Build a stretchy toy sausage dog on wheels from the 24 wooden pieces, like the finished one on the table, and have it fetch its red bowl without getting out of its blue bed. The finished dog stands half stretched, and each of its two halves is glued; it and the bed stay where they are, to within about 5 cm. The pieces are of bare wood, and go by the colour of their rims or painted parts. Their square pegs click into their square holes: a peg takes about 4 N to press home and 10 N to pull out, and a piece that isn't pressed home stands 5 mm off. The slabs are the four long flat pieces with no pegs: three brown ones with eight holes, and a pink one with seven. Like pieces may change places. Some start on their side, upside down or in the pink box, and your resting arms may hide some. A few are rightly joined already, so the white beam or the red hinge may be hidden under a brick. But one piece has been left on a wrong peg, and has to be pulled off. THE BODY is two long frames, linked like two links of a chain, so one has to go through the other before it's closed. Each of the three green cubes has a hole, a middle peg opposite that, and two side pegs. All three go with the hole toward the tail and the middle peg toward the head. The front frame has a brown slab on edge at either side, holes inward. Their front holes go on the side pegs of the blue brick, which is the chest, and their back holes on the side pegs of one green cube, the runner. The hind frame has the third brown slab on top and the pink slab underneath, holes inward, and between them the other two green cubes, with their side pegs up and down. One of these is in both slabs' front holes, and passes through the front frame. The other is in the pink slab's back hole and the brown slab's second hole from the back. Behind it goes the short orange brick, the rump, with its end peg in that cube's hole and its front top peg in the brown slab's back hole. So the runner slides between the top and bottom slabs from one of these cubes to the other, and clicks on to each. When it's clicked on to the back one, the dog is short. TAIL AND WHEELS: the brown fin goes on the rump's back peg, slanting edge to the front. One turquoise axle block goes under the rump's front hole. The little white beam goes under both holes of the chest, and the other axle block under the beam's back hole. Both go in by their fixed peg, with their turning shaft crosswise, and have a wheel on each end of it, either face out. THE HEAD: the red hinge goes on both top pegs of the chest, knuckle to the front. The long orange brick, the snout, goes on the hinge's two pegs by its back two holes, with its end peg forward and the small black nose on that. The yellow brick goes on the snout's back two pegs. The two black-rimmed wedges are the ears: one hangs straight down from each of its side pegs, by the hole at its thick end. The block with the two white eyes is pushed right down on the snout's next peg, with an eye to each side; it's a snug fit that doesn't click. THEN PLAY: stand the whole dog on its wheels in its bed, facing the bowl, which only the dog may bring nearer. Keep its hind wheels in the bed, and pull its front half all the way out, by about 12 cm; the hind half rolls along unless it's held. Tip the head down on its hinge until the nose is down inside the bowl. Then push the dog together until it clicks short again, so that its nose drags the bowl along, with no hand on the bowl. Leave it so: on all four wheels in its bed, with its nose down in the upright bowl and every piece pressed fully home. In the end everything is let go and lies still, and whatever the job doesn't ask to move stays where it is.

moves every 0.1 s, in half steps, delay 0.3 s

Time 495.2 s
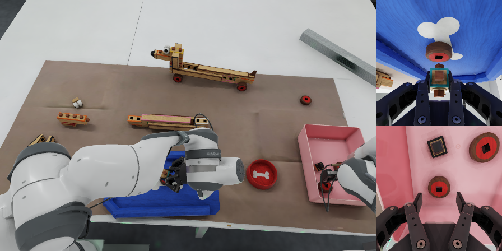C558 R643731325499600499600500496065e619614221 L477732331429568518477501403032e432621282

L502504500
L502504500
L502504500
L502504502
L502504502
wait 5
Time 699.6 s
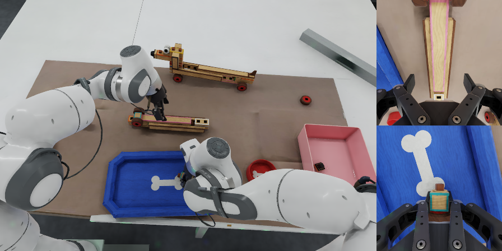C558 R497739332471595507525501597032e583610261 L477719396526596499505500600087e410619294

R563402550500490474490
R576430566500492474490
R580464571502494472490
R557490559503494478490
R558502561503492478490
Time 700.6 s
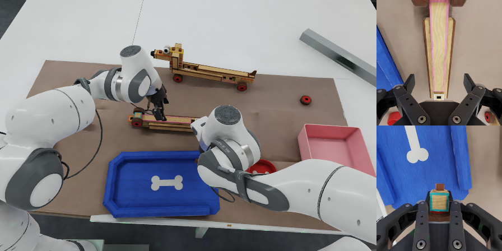C558 R515719340486599502517501599032e593608253 L477719396526596499505500600087e410619294

R571516582500490474490
R554516573501492478490
R559516577501490478490
R565516578500490474490
R575516586500488472490
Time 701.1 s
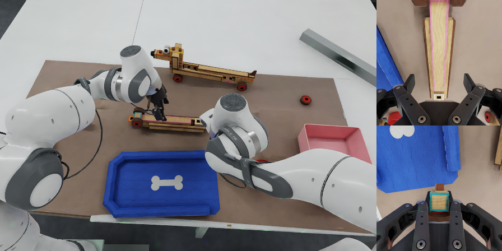C558 R529718349497600499512501599032e593608256 L477719396526596499505500600087e410619294

R559516577501490476490
R561516579501490476490
R567516580500490474490
R577514586500488472490
R563514577501490476490
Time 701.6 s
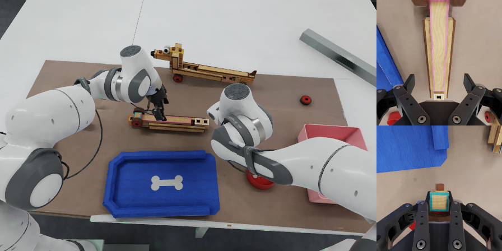C558 R540718356506600498507501600032e592609260 L477719396526596499505500600087e410619294

R565514578501490476490
R571514580500490474490
R581514587500488472490
R565514576501490476490
R567514580501490476490
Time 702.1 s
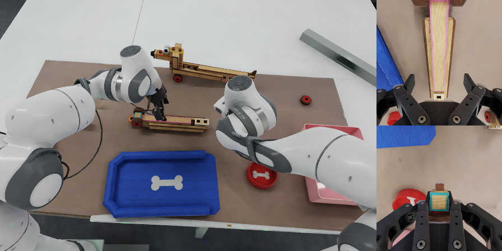C558 R551719364515599497503502600032e591610265 L477719396526596499505500600087e410619294

R571514582500490474490
R581512587500488470490
R567514576500490474490
R569514580500490474490
R575514582500490472490
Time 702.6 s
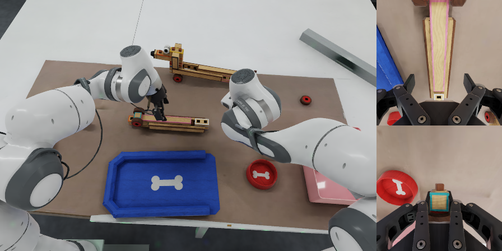C558 R565719373526597497497503600032e589611270 L477719396526596499505500600087e410619294

R585512589500488470490
R569512578500490474490
R571512580500490474490
R575512582500488472490
R585510587500488470490
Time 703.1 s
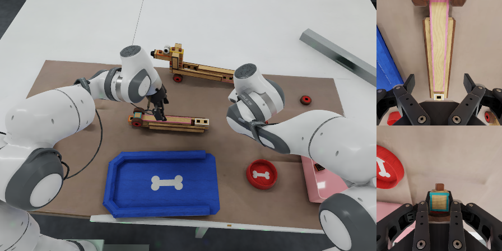C558 R577719381536593498493505600032e588613276 L477719396526596499505500600087e410619294

R569512576500490474490
R573512580498490474490
R575512582498488472490
R585510589498488470490
R571510578500490474490
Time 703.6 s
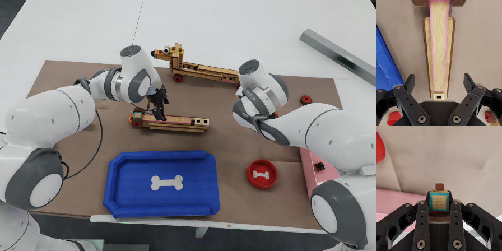C558 R589719389545589499489507599032e587616281 L477719396526596499505500600087e410619294

R573512580500490472490
R577510584500488470490
R585508589500486468490
R569510578500488474490
R571512582498488474490
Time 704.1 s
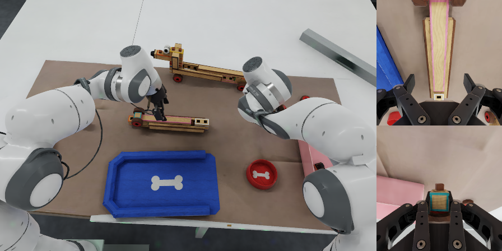C558 R600719397552585499486509599032e587619287 L477719396526596499505500600087e410619294

R575510586500486472490
R584510593500484470490
R569512584500486474490
R571514586500486474490
R573512590500486472490
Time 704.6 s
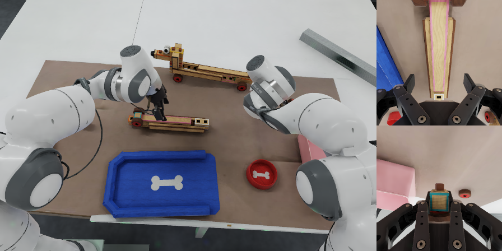C558 R612719404561579500483513598032e586622293 L477719396526596499505500600087e410619294

R582510595500484470490
R567510584500486474490
R569512586500486474490
R573512590500484472490
R582510595500482470490
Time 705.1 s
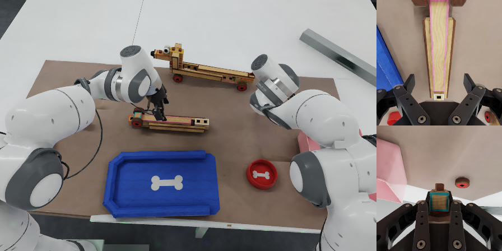C558 R626718414569572502480517597032e586628300 L477719396526596499505500600087e410619294

R567512584500484474490
R569518586500484472490
R571522588500484470490
R575524592498482468490
R561524583498484472490
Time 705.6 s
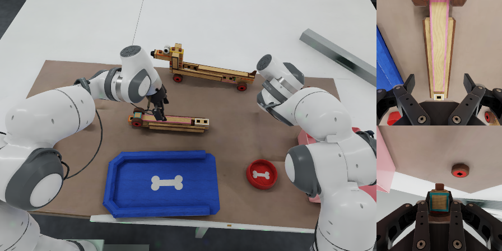C558 R638718421575566505477519595032e587633305 L477719396526596499505500600087e410619294

R546538573498484474490
R532546564501484476490
R523550559501484478490
R519548553501486480490
R515538549503488482490
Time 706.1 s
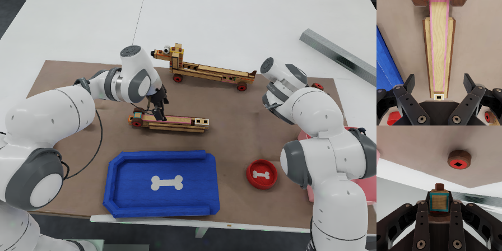C558 R650721429582557507475524594032e588641312 L477719396526596499505500600087e410619294

R511534545505490484490
R507530544505492486490
R504530542507492488490
R504532540507492488490
R504534538507492488490
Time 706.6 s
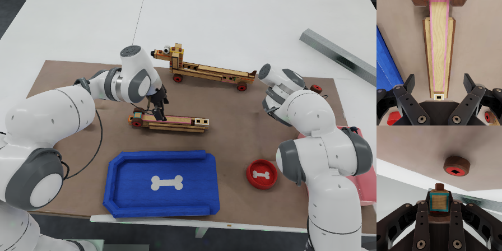C558 R652727431584554508473527593032e588645315 L477719396526596499505500600087e410619294

R506534538505492488490
R506528538505492488490
R504522540507492488490
R504516540507492488490
R504514538507492488490
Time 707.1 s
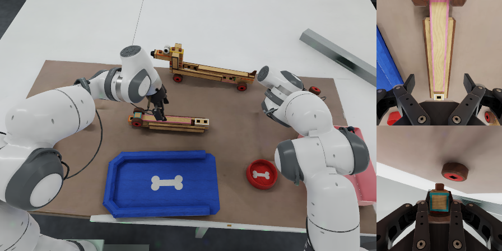C558 R652730431584554508474527593032e588647316 L477719396526596499505500600087e410619294

R504514538507490488490
R504516538505490488490
R504518532503492490490
R503516522502496494490
R503510514
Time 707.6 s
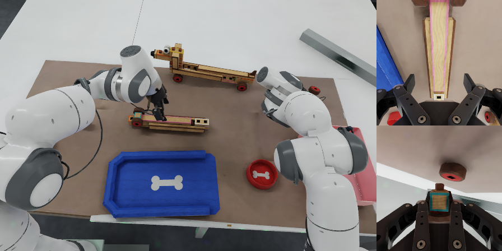C558 R652731432584553509474527593032e587648317 L477719396526596499505500600087e410619294

R502500506
R502494502
R500492496
R500494494
R498498492
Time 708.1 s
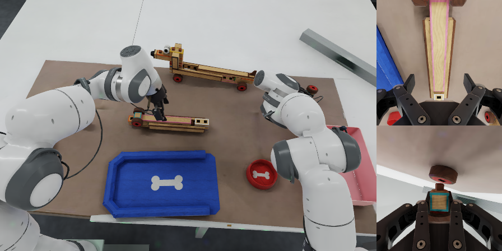C558 R652734437586549513472526592032e587653319 L477719396526596499505500600087e410619294

R498498492
R498498492
R498498492
R498498492
R498498492
R498500492
R498502492
R498502492
R498502494
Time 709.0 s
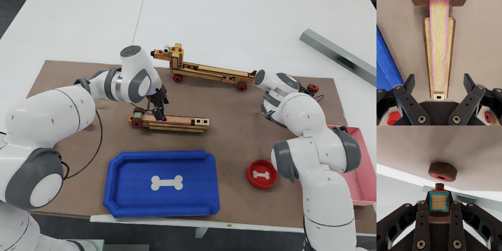C558 R653733437587548513472526592032e587653319 L477719396526596499505500600087e410619294

R496502498
R496502500
hold
hold
hold
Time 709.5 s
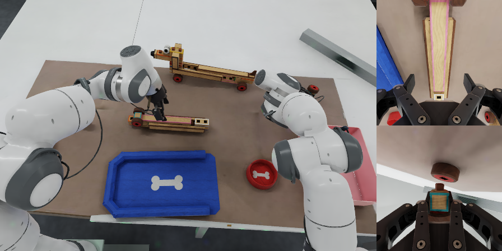C558 R653733436586549512472526592032e587652319 L477719396526596499505500600087e410619294

hold
R504504502
R508508504
R508512504
R508514504
R508516506
R508516506
R506516508
R506516508
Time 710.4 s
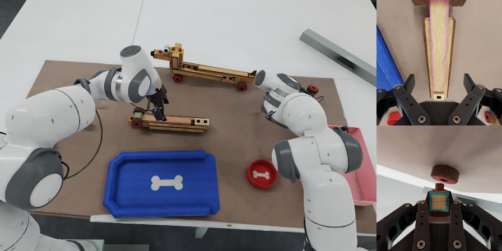C558 R652734436586550512471526592032e587652319 L477719396526596499505500600087e410619294

R506516508
R507518510
R507518510
R507518510
R507518510
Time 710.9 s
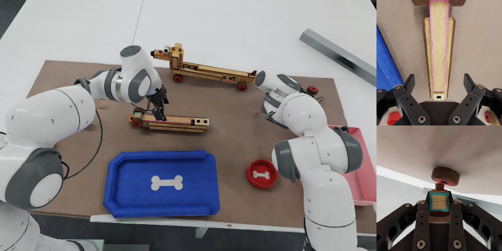C558 R653735436586550512471527592032e587652319 L477719396526596499505500600087e410619294

R507516510
R507514510
R507514510
R507512512
R507512512
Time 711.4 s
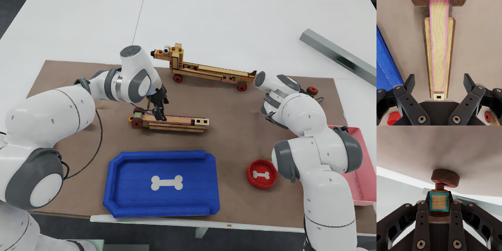C558 R652735435586550512471527592032e587652319 L477719396526596499505500600087e410619294

R507512510
R504512508
R502510506
R500510504
R498510502
R498508502
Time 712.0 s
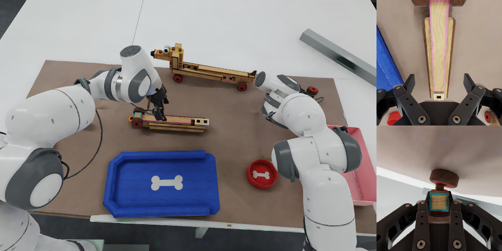C558 R653736436586549513471527592032e588653319 L477719396526596499505500600087e410619294

R498508502
R498508502
R496508500
R496508500
R496508498
R496508498
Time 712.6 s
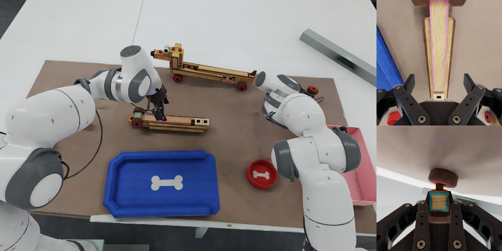C558 R654736437586549513471527592032e588654320 L477719396526596499505500600087e410619294

R498508500
R498506500
R502506502
R506506504
R510508507
R513508509
R513508509
R515508509
R511508511
R509510514
R505510514
